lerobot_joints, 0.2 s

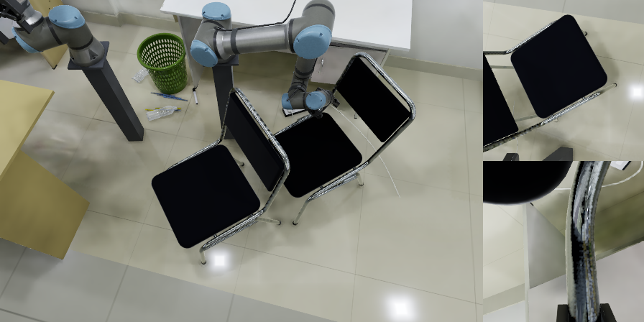R joints -195 -160 -113 25 133 129, -97 -840 -224, 58 -42 -70, 67 74 12, 22. L joints 114 -79 -79 -95 106 27, -438 179 516, -17 -35 -92, -1 94 -35, 87. Camera -1128 -422 1146, 44 2 -90, -1 -100 -3
{"right_j1.pos": -195.2, "right_j2.pos": -160.2, "right_j3.pos": -112.8, "right_j4.pos": 24.6, "right_j5.pos": 132.9, "right_j6.pos": 128.7, "right_grip.pos": 25, "left_j1.pos": 113.5, "left_j2.pos": -78.9, "left_j3.pos": -79.4, "left_j4.pos": -94.9, "left_j5.pos": 106.3, "left_j6.pos": 26.7, "left_grip.pos": 99}

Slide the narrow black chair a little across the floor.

{"right_j1.pos": -195.2, "right_j2.pos": -160.2, "right_j3.pos": -113.5, "right_j4.pos": 25.4, "right_j5.pos": 133.0, "right_j6.pos": 128.6, "right_grip.pos": 0, "left_j1.pos": 113.5, "left_j2.pos": -78.9, "left_j3.pos": -79.4, "left_j4.pos": -94.9, "left_j5.pos": 106.3, "left_j6.pos": 26.7, "left_grip.pos": 99}
